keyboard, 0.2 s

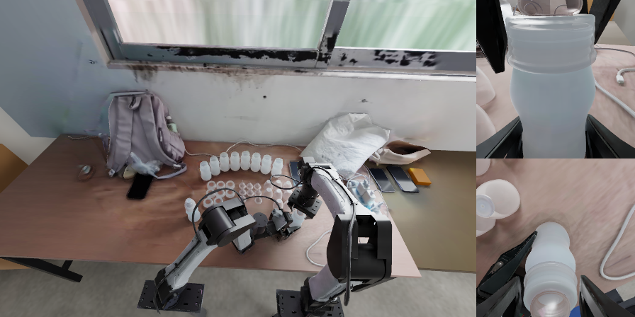R 236 694 353, 0 100 -3, 79 -2 -61, 51. L 228 764 348, 95 9 29, 29 0 -96, 50. Camera 799, 0 74 68, 100 0 0

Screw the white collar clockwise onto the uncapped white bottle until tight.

R> r13 L> x41
